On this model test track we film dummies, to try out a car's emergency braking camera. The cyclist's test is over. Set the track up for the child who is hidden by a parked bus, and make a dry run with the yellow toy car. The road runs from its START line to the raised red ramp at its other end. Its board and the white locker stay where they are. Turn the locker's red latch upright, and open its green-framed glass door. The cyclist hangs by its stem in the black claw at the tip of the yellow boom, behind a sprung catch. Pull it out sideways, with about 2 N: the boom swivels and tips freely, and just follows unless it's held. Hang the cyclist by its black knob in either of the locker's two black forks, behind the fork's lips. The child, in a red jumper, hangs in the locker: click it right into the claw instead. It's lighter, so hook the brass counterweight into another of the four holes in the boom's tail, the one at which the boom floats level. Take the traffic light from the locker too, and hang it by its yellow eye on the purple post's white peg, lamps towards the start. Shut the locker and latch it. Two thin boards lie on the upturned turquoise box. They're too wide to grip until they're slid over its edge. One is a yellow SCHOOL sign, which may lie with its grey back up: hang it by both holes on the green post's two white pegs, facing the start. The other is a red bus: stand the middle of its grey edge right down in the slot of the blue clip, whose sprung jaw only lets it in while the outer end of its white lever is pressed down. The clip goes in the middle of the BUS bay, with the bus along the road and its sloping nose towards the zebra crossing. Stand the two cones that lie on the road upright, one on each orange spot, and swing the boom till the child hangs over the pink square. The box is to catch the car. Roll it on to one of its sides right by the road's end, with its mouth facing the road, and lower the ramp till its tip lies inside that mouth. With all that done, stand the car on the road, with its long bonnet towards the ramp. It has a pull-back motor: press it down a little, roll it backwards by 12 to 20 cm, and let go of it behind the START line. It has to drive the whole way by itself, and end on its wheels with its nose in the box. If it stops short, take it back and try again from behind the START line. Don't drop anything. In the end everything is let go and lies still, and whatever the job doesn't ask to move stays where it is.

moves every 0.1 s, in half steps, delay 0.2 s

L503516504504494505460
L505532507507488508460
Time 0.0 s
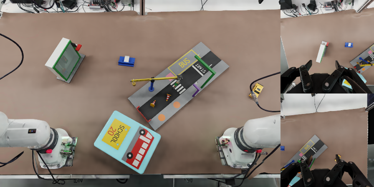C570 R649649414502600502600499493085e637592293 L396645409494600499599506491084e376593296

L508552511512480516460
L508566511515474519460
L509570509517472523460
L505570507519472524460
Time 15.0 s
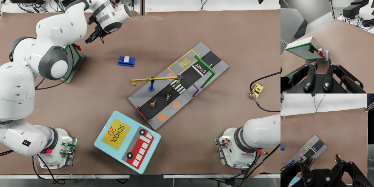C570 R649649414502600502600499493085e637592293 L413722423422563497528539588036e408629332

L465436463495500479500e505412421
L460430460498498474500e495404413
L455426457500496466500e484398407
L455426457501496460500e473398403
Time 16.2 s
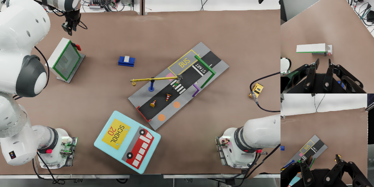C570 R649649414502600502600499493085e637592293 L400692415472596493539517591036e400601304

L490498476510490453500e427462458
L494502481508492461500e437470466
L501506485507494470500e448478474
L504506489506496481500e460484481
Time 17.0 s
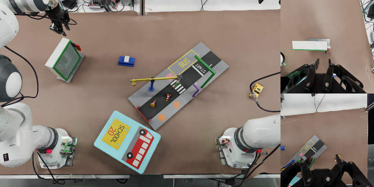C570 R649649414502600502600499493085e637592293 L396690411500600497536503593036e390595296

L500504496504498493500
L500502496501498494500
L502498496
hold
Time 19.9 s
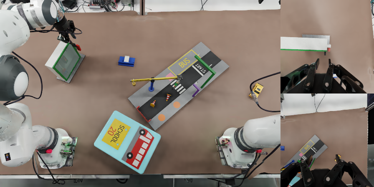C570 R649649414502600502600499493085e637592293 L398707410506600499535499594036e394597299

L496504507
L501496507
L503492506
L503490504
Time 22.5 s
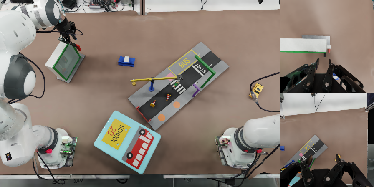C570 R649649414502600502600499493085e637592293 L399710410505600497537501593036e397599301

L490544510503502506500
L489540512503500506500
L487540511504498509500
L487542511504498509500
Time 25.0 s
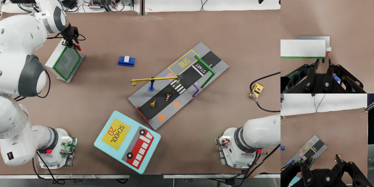C570 R649649414502600502600499493085e637592293 L398719411503600499537500593036e402602304

L503496495
L501498494
L501500494
L498502495
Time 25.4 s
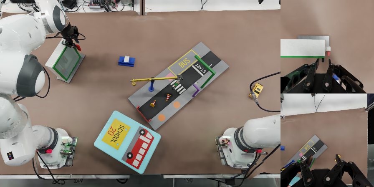C570 R649649414502600502600499493085e637592293 L398718412504600499537499593036e402602304

L498504495
L498504495
L498502495
L497502496
hold
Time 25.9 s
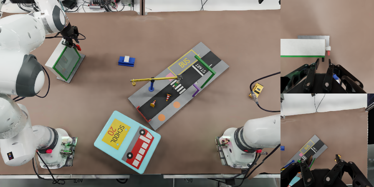C570 R649649414502600502600499493085e637592293 L398718411504600499537500593036e401602304

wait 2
L498502499499500502464
L498500499499500502464
L498500499499500502465
L499500502501500503479
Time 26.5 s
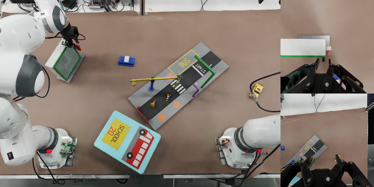C570 R649649414502600502600499493085e637592293 L398719411504600498537500593021e401602304

L499500502502500501492
L499500502502500501492
L499500502502500501492
hold
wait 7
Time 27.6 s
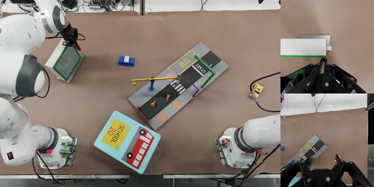C570 R649649414502600502600499493085e637592293 L398719411504600498537500593008e401602303

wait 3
L504500500500504500492
L509500496500506500492
L520502488500514500492
L531502480500520500492
L541502470500528500492
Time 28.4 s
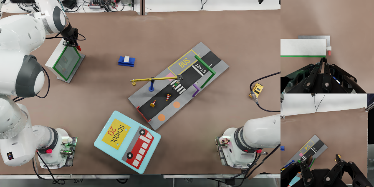C570 R649649414502600502600499493085e637592293 L399719410503600499539500592008e401601303

L546500466499532497492
L536500472499526497492
L532500474499524497492
L530500475497520496492
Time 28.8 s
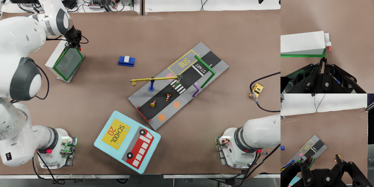C570 R649649414502600502600499493085e637592293 L404719407501600499550501587008e400600300

L527500476497520496492
L523500478497518496492
L522500480499516497492
L519500481499516497492
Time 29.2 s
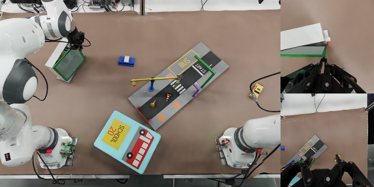C570 R649649414502600502600499493085e637592293 L407719404501600498557501582008e399598299

L519500481499514497492
L519500481500514496492
L518500484500512496492
L513500489497510496492
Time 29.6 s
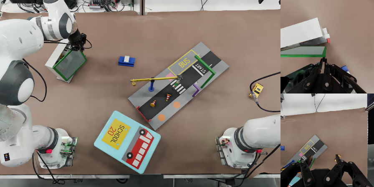C570 R649649414502600502600499493085e637592293 L409719401501600498562501578008e397597297

L509500491497506496492
L507500495
L507500495
L507500495
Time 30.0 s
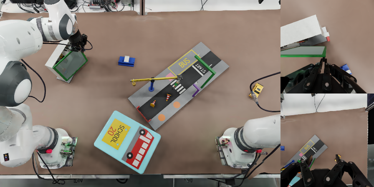C570 R649649414502600502600499493085e637592293 L410719401501600499564500577008e397597297

L507500495
L506500497
L505500498
L504500497
hold
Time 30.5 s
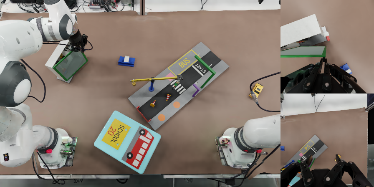C570 R649649414502600502600499493085e637592293 L410719400501600498565500576008e396597297

hold
hold
hold
L502500501501498498527
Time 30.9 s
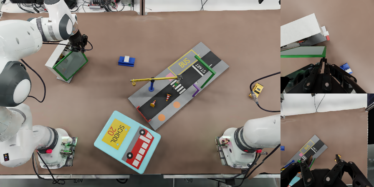C570 R649649414502600502600499493085e637592293 L411719400502600498566500575008e396597297

L502500501500498500528
L502500501500498500528
L499500502500498500519
L497500501500500500506
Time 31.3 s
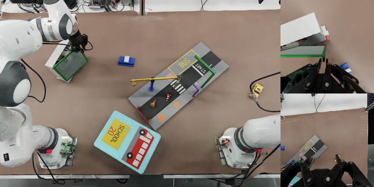C570 R649649414502600502600499493085e637592293 L411719400503600498566500575030e396597297

L496500503
L496500503
L496500503
hold
hold
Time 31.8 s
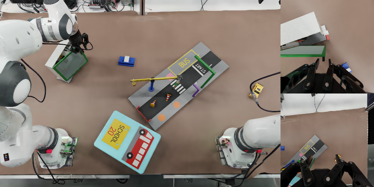C570 R649649414502600502600499493085e637592293 L411719400503600498565500576036e396597297

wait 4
L499468502
L498436504
L469428506
L442430507
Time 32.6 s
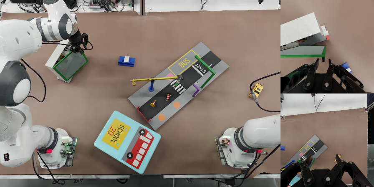C570 R649649414502600502600499493085e637592293 L411717401503600498566500575036e395596296

L428446502
L419478499
L418506501
L444536494
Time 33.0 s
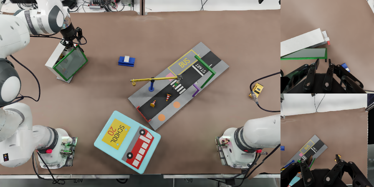C570 R649649414502600502600499493085e637592293 L402709403504600498565499576036e390595296

L473556487498502504500
L510552478500508504500
L532540474502514505500
L543528467503526506500
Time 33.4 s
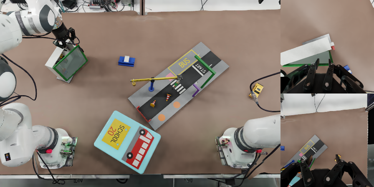C570 R649649414502600502600499493085e637592293 L396712402505600496566499575036e388594296

L547518460503538506500
L547510448504546505500
L547504439504552502500
L544500435504550497500
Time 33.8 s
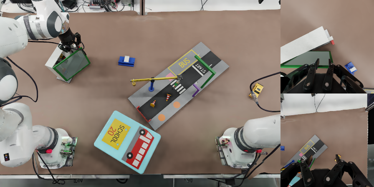C570 R649649414502600502600499493085e637592293 L402716397501600496577502563036e387594295

L540498435502546492500
L535498435503544490500
L532500433502544492500
L534502430502544492500
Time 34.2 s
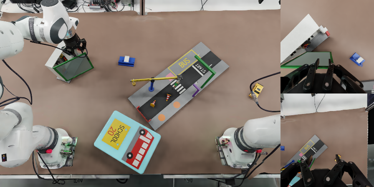C570 R649649414502600502600499493085e637592293 L407716389498600496590504543036e380592292

L536502429502546492500
L532502429502544492500
L527502430502544492500
L520502429501544494500
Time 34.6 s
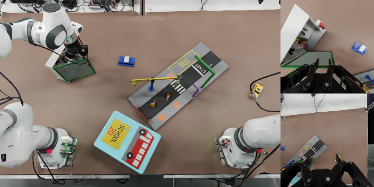C570 R649649414502600502600499493085e637592293 L411716381498600496597503523036e368591290

L516502429501544494500
L509500425501544494500
L504500422500544496500
L497498421500544496500
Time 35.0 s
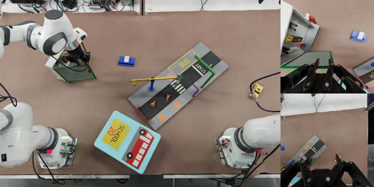C570 R649649414502600502600499493085e637592293 L414716373498600496600502501036e359592288

L495498422500544496500
L491498425500542496500
L489500424500542496500
L484500421500546496500
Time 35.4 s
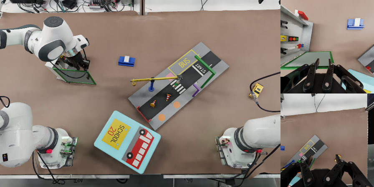C570 R649649414502600502600499493085e637592293 L414716364498600496598501480036e349593284

L479500418501548498500
L475500416502550496500
L472500417502550496500
L473500428502544496500
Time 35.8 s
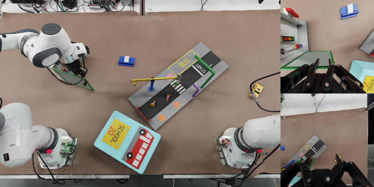C570 R649649414502600502600499493085e637592293 L411716354497600496591501458036e340596280

L476500439502536496500
L484500457502524496500
L490500472502514496500
L494502481503508499500
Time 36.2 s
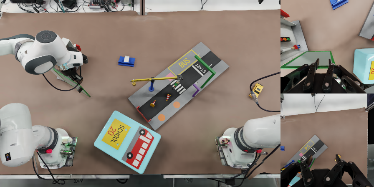C570 R649649414502600502600499493085e637592293 L408716346498600496581500442036e331600275

L496504486504506500500
L495486488
L495466488
L497440489
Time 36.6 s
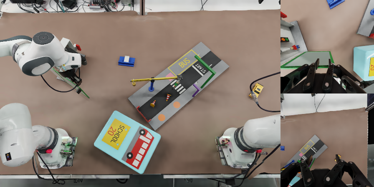C570 R649649414502600502600499493085e637592293 L408715345498600496580499440036e328602274

L497422494
L497422496
L500428496
L505454491497496496500
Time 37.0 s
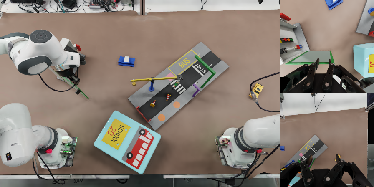C570 R649649414502600502600499493085e637592293 L406707345496600499578502437036e324604271

L507474490495496497500
L507490490495496497500
L507496490496496500500
L507496490
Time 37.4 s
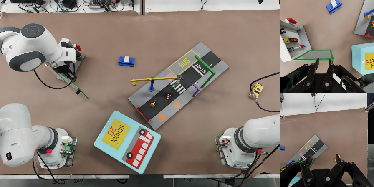C570 R649649414502600502600499493085e637592293 L406701345498600499578501438036e321607269

L507496490
L506496494
L506498497
L504498500
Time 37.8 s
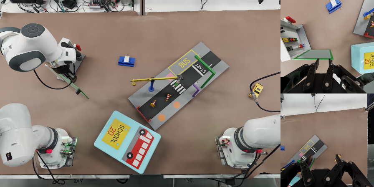C570 R649649414502600502600499493085e637592293 L407701344498600498579500438036e321607269

hold
hold
hold
hold
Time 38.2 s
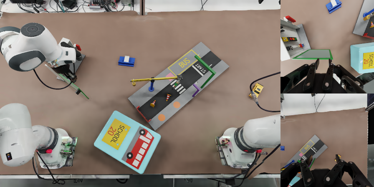C570 R649649414502600502600499493085e637592293 L407701344498600497579500439036e321607269

hold
hold
hold
hold
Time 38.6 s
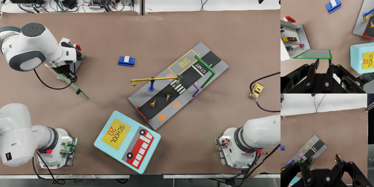C570 R649649414502600502600499493085e637592293 L407701344498600497579500439036e321607269

R479510489498492499460 L523506499505498498494
R459520480496484498460 L548510499511494497494
R436532467497474496460 L577512496516490495494
R422540455496468495462 L592520493521490495500
R438532455498472495478 L577524492518492496500
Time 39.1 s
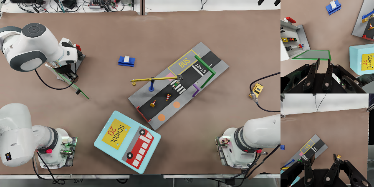C570 R645651413501600501600499498053e636592293 L412700344500600501581501442030e323606271

R443528451499472493486 L575526493517492498500
R446528448499470493500 L575526495518492496500
R441532445499468493500 L583526498521490495500
R437534445500466491500 L589526496522490494500
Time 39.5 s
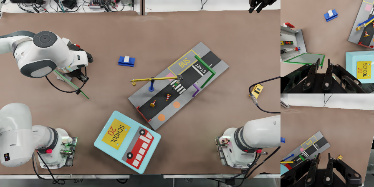C570 R633657409502600498599498511030e634591290 L424701343501600509584504446030e328602274

R435536444500466491500 L591528497523490495500
R435538444500466491500 L591528497525490496500
R435538444500464491500 L589528500525490496500
R437538445500464491500 L589528503527490496500
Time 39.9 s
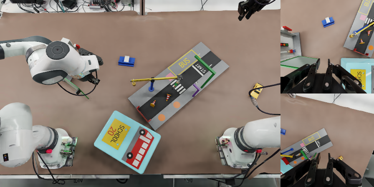C570 R621662403504600497596497526030e633590286 L439703341504598518588505453030e337597276

R437536445500464491500 L587524507525492496500
R437536448500464491500 L590520510524492497500
R439534449499466493500 L593518514524492497500
R441534450501466494500 L594516515527492496500
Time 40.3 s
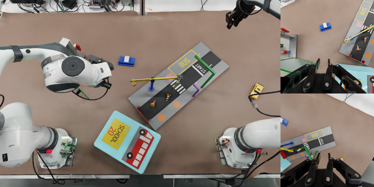C570 R609668396507600495591496542030e631590283 L452706338505596528591507460030e350593277

R440534451501464494500 L599518515527492496500
R440534451502464492500 L601520512525490496500
R438534450500464491500 L601520512525492496500
R438534450500464491500 L601520512525492496500
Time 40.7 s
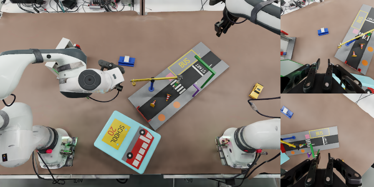C570 R598674390509599494583496556030e629589281 L465707338505592539594509467030e364590278

R439534453502464492500 L601520512523492495500
R440534456501464494500 L601518512523492495500
R442534457501464494500 L598518512523492495500
R441536459501464494500 L597516514525492496500
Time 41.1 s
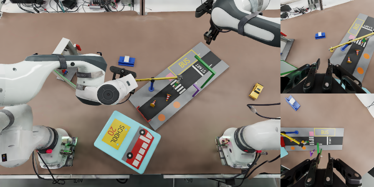C570 R586679383512599494573495568030e628590280 L480709336505587549596509474030e379590278

R440536460499464493500 L597516514525490496500
R436540463499464493500 L597516514527490496500
R432542465499464493500 L597516514527490496500
R431544467499464493500 L597516514527492496500
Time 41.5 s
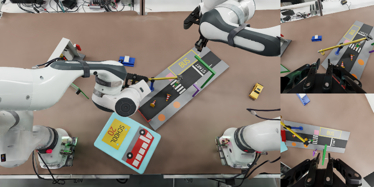C570 R575684376515599495561495579030e626590280 L494711335504582558598508481030e393592278

R430546469499464493500 L598516517525492496500
R430544469498464495500 L597514519525492496500
R429544471498464495500 L599514520527490496500
R431542472498464495500 L600514520527490496500
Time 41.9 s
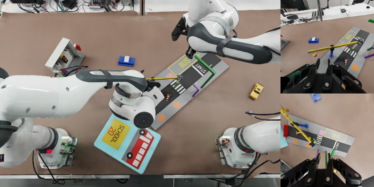C570 R563690370518598496547495588030e624590282 L507713333503575566599507488030e407597277

R428542472498464495500 L604514518527490496500
R426540473497464494500 L606514519527492496500
R423538474497464494500 L606514519528492495500
R419536477498464495500 L607514522530490496500
